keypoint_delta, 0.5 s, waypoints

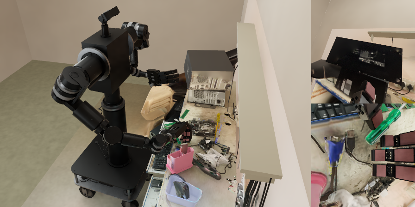R 174 1312 1457, -7 66 75, 100 0 9, 21, tips -22 93 160, -21 121 149, -40 131 117, -38 150 92. L 115 1119 2023, 74 60 -30, -56 80 20, 122, tips -34 -91 164, 70 -223 214, 64 -250 188, 62 -267 155. Camera 1323, 0 56 83, 100 0 0

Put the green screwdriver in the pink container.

R507460496505500500496500500m500499499r500499500 Lt500500500m500500500r500500500
